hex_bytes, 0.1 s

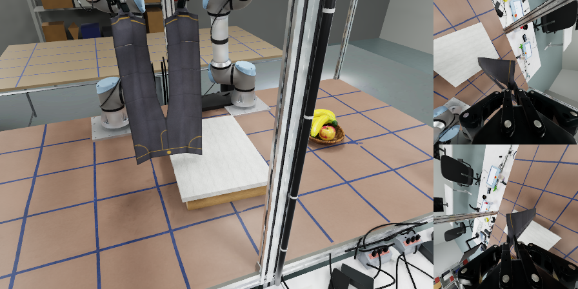R -282 164 988, 40 83 -39, -59 56 58, 12. L -113 162 1038, -12 83 -55, -18 -56 -81, 10. Camera 815, 0 55 83, 100 0 0

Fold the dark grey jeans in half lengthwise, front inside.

80C7F880780081B82AFF280B80B80680881A7D4FFF
